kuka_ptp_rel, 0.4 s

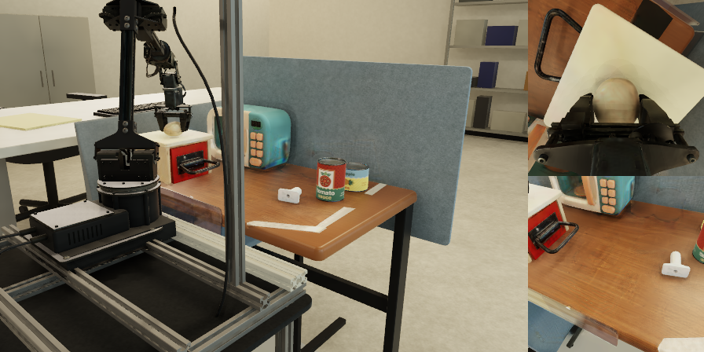R joints 43 19 -1 -1 69 12, 271 239 120, 0 1 -100, -49 87 1, 43. Camera -376 -651 321, 71 65 -29, 68 -74 0

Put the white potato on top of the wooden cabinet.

PTP_REL {A1 0.33, A2 -0.12, A3 -0.06, A4 -0.26, A5 -0.35, A6 0.45}
GRIP(48.8)
